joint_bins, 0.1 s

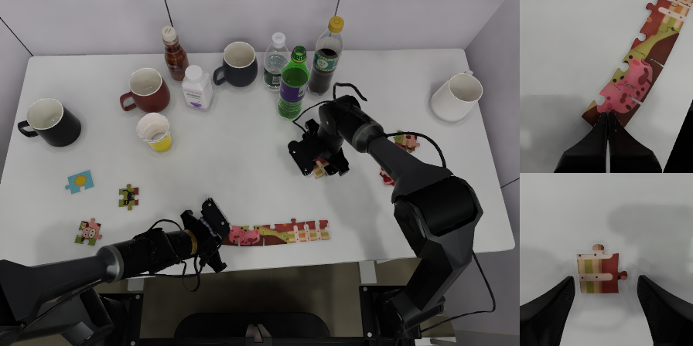R joints 21 110 -76 -2 60 -97, 338 -170 25, -1 -1 -100, 87 49 -1, 66. L joints -56 81 -26 7 9 -7, 159 67 14, 27 -45 -85, -84 -55 2, 0. Camera -3 -2 848, 35 -3 -94, -2 -100 2

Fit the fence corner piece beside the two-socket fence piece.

129 128 131 128 125 129 170 128 128 128 128 128 128 0
